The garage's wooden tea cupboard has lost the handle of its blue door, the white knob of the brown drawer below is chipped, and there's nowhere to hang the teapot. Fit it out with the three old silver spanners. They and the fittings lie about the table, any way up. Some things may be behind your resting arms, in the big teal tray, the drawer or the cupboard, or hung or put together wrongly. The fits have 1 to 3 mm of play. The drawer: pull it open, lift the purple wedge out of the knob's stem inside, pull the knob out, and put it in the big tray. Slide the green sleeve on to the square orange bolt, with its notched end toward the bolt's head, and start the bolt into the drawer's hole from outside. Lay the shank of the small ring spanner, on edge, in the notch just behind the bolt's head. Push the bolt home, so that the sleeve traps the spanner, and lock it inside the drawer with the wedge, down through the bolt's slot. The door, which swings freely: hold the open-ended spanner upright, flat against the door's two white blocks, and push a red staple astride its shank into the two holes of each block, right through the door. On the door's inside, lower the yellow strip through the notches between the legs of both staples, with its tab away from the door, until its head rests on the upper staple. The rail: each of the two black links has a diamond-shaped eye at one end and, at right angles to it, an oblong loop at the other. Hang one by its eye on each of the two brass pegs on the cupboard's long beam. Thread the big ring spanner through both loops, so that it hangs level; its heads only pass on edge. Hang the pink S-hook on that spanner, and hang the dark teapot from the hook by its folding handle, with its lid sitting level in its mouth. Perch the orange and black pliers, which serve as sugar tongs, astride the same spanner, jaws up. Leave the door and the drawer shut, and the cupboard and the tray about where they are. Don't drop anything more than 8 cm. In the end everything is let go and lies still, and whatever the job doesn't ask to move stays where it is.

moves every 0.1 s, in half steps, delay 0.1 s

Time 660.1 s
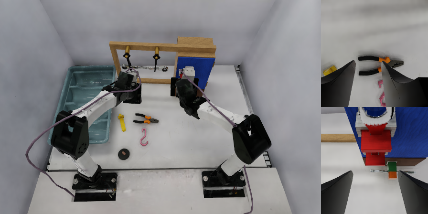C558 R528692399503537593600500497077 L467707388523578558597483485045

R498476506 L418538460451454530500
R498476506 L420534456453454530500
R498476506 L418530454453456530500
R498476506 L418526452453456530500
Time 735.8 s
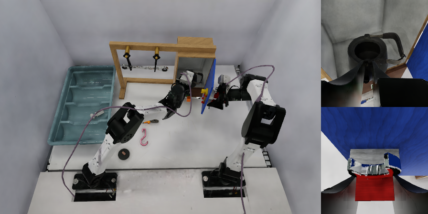C558 R559693378409537520521500598046 L538694413541499591591500459014

L496524502492500508500
L496526502492500508500
L496526502492500508500
L496524502492500508500
L496520504494500506500
L496518504494500506500
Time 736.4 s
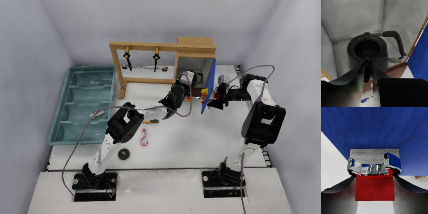C558 R559693378409537520521500598046 L538695413541501591591501459014

L496516504496500506509
L496516502496500506509
L496516502496498506507
L496516502496498504500
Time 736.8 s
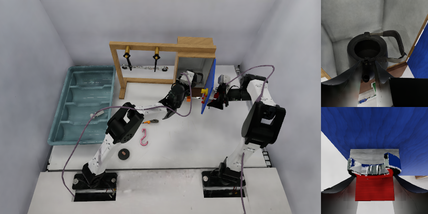C558 R559693378409537520521500598046 L538695413541501591591501459023

L496516502496498504500
L496516502496498504500
L496520500496498504529
L496524500496496502529
L496528496498494500539
